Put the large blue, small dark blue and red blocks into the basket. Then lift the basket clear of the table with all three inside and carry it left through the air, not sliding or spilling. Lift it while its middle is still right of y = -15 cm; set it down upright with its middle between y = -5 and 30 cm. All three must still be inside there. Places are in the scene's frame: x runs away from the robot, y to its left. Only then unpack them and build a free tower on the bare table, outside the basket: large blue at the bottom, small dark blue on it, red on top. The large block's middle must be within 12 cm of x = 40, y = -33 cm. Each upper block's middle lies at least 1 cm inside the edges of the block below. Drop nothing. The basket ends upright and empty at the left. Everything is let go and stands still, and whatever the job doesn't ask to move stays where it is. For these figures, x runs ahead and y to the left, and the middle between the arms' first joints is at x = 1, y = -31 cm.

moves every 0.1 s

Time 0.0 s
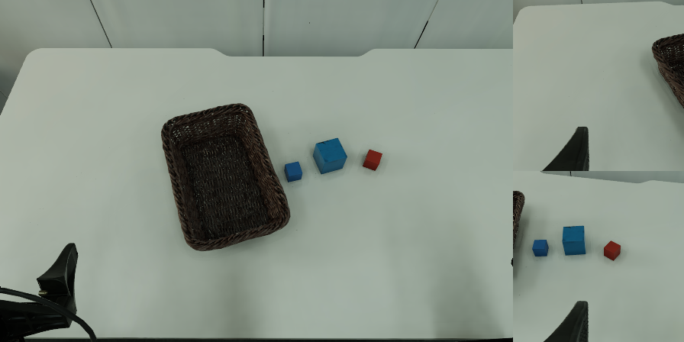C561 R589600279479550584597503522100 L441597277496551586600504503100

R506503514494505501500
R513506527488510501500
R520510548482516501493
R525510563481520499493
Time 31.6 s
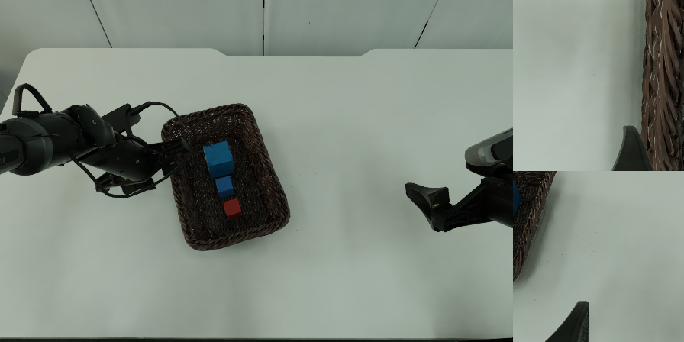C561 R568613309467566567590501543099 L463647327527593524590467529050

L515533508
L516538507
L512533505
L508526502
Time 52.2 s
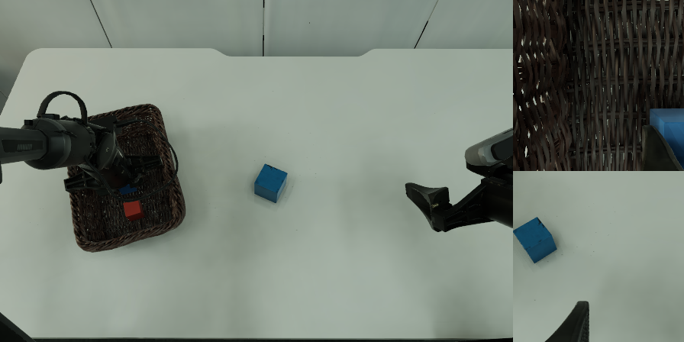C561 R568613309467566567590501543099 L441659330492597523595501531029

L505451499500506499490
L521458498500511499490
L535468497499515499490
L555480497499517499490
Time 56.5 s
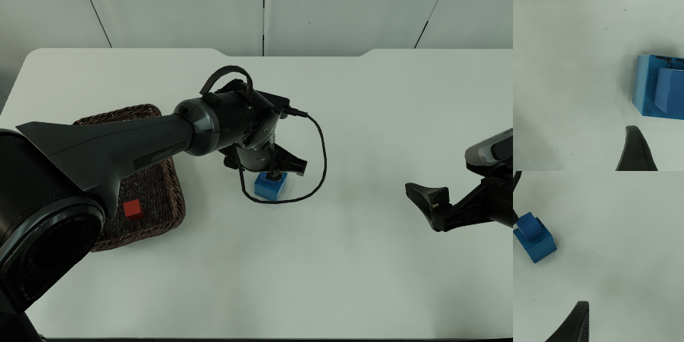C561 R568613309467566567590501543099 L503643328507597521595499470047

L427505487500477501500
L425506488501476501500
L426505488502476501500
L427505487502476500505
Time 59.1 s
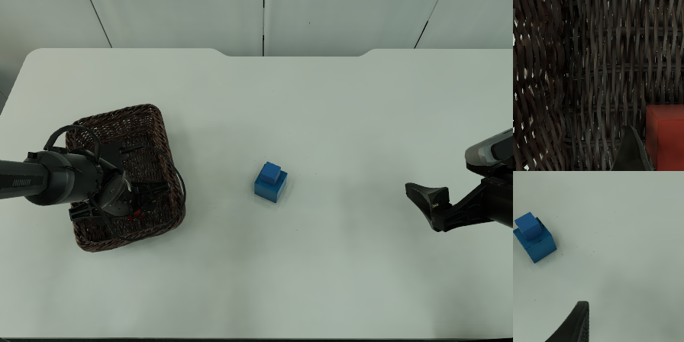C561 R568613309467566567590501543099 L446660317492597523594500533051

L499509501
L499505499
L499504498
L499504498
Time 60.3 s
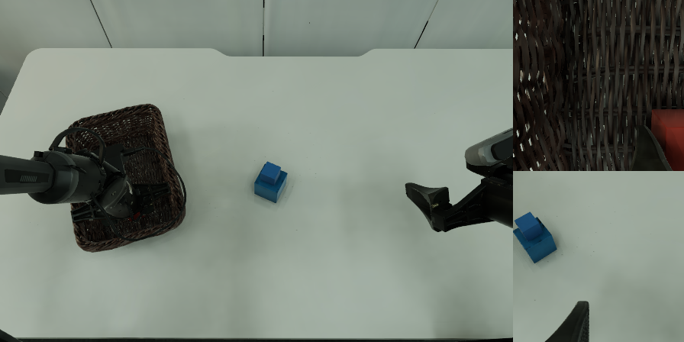C561 R568613309467566567590501543099 L445662317491597522594501533032

L500500500500500500464
L500500500500500500474
L500500500500500500474
L500500500500500500474
L500484500
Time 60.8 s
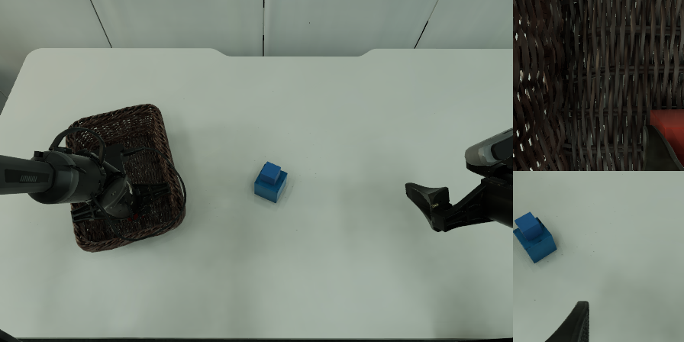C561 R568613309467566567590501543099 L445662317492597523594500533028

L500469500
L503455501500504500490
L507449502500508500490
L525457505500514499490
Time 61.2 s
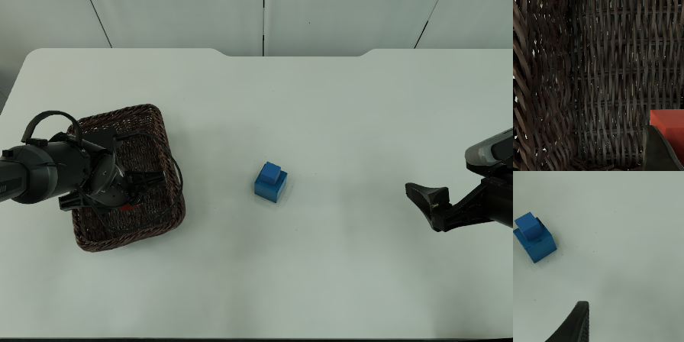C561 R568613309467566567590501543099 L446650318492597523596501528028

L542466507499518499490
L562476510500521499490
L573482512500522499490
L578487513500522499490
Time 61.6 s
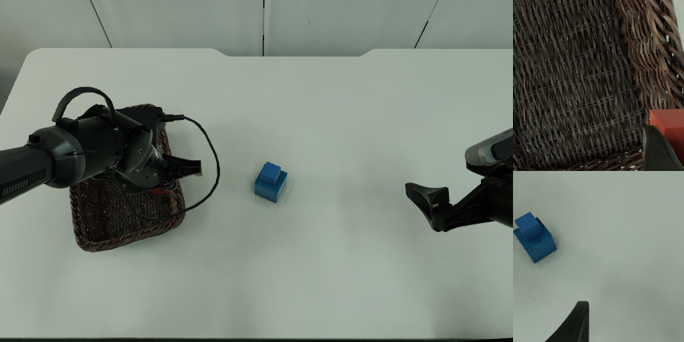C561 R568613309467566567590501543099 L465642323498597525600501504028

L579491513499522500490
L580491512499522500490
L580491511499523500490
L577491510498522500490
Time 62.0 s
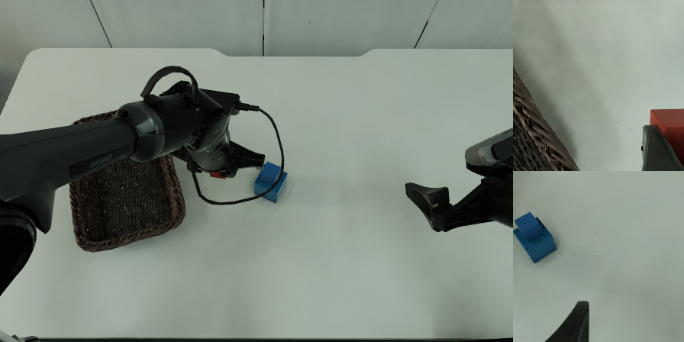C561 R568613309467566567590501543099 L491640329504597525598501479028

L574492509498521500490
L559499506498519500490
L545506503499518500490
L525514499499512500490
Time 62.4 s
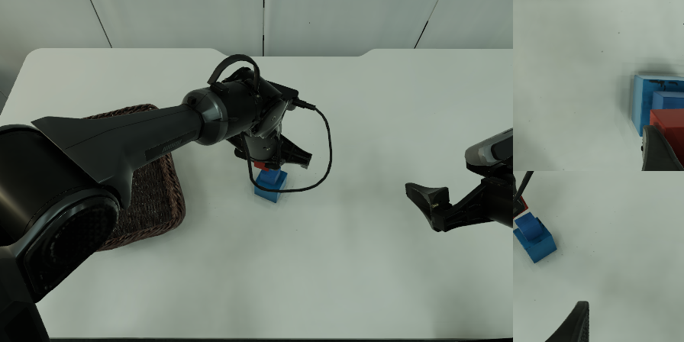C561 R568613309467566567590501543099 L509642333508597522591502459028

L513518497499507500490
L508511498499503499490
L507504498
L506499498
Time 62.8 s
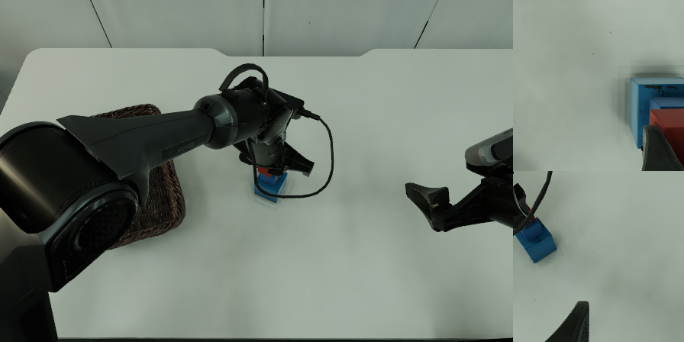C561 R568613309467566567590501543099 L510646333508597521590502456028

L506498498
L505498498
L505498498
L504498499
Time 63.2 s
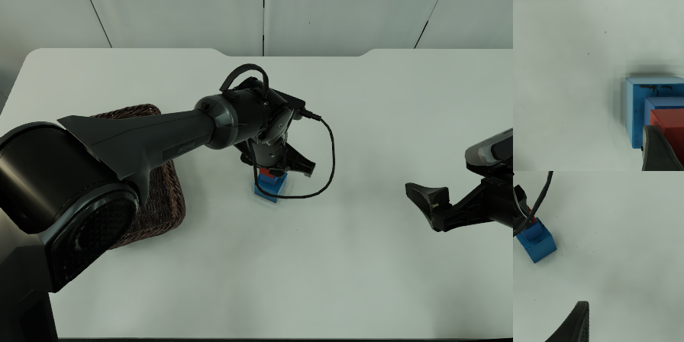C561 R568613309467566567590501543099 L511646332509597520590501456028

L502498500
L501498501
L501498501
L501498501
L501498501
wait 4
L500500500500500500520
L499500500500500500520
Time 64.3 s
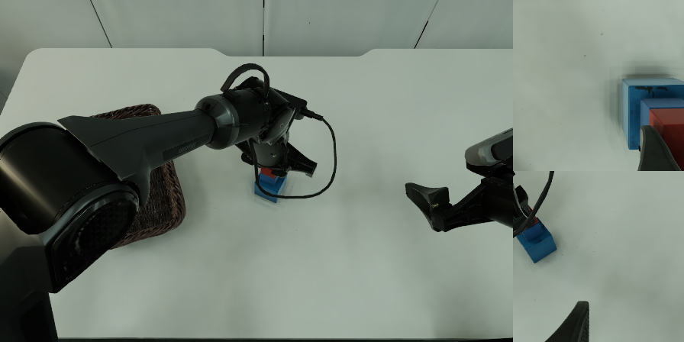C561 R568613309467566567590501543099 L512646332510597520589501455038

L500500500500500500516
hold
hold
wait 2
L499485500
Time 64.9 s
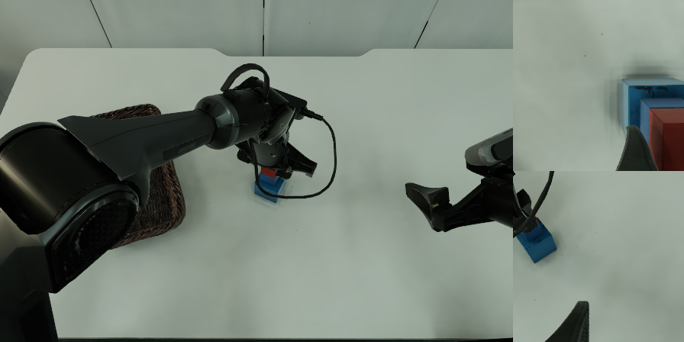C561 R568613309467566567590501543099 L512646332510597521589501455047

L500471500
L497456498502500499510
L495448495505500498510
L486454483507500496520
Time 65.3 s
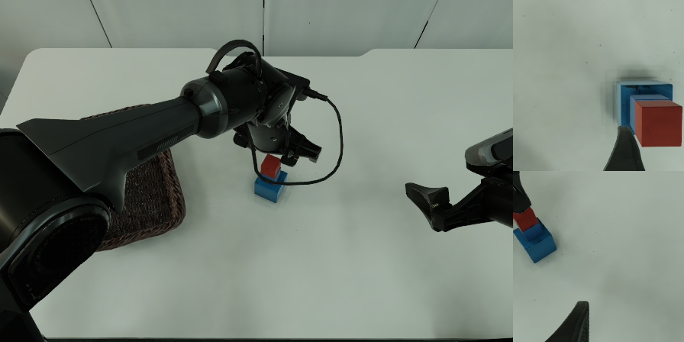C561 R568613309467566567590501543099 L512632332513596525589500455060

L478462474509500495516
L473475471509500497516
L475484475509500497510
L484492486506500498505
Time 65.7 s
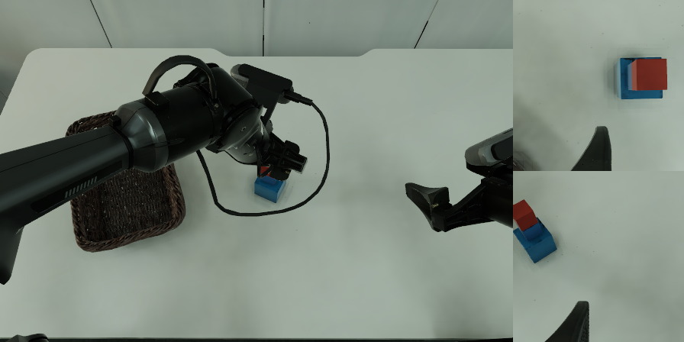C561 R568613309467566567590501543099 L505622323518592534589499455080

L491497494503500500500
L496500499
L497502500
L497502500
